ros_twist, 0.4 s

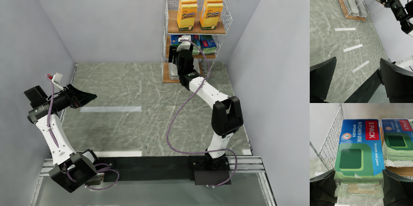R 540 -147 300, 100 2 -6, 2 -100 2, 65. L 247 283 310, 71 -68 -18, -39 -59 71, 84. Camera -173 4 951, 51 -2 -86, -2 -100 1

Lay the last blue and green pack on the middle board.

right_twist: {linear: {x: 0.064, y: -0.008, z: -0.019}, angular: {x: -0.01, y: 0.00, z: 0.00}}
right_gripper: {position: 0.050}
left_twist: {linear: {x: 0.000, y: 0.000, z: 0.000}, angular: {x: 0.00, y: 0.00, z: 0.00}}
left_gripper: {position: 0.084}
